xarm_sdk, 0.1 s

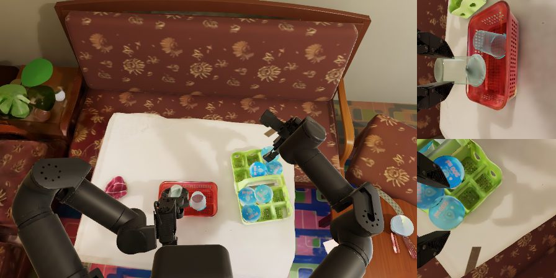R 572 -254 125, 14 22 -97, 84 -54 0, 75. L 370 94 156, 63 2 -78, -6 100 -3, 42. Camera 58 -40 1220, 45 3 -90, 6 -100 0
right.set_servo_cartesian([571.5, -253.5, 124.5, -179.7, -15.1, 57.5])
right.set_gripper_position(591)
left.set_servo_cartesian([370.0, 94.1, 156.0, -178.1, 38.8, -175.4])
left.set_gripper_position(332)

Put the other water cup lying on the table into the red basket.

right.set_servo_cartesian([571.7, -253.5, 124.6, -179.7, -15.2, 57.6])
right.set_gripper_position(588)
left.set_servo_cartesian([371.6, 97.8, 150.4, -179.1, 39.5, -176.9])
left.set_gripper_position(244)
